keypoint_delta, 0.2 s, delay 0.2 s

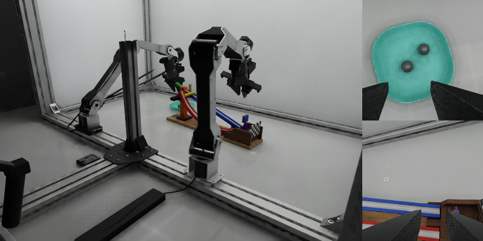R 243 293 1053, 26 79 56, 75 21 -63, 27. L -24 390 1476, 24 95 20, 66 0 -75, 45. Camera 500, 0 36 93, 100 0 0

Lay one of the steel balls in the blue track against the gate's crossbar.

R500500500503501497497499503 L498516499501501497495501504
